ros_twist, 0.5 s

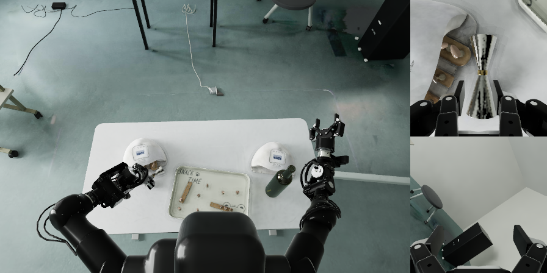R 620 -526 294, 97 -22 14, -24 -51 82, 87. L 414 280 70, 36 -9 -93, -72 -66 -22, 37. Camera 13 0 1235, 47 1 -88, 2 -100 0

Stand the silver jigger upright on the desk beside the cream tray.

right_twist: {linear: {x: 0.000, y: 0.000, z: 0.000}, angular: {x: 0.00, y: 0.00, z: 0.00}}
right_gripper: {position: 0.087}
left_twist: {linear: {x: 0.034, y: -0.017, z: -0.073}, angular: {x: 0.04, y: -0.05, z: -0.01}}
left_gripper: {position: 0.034}
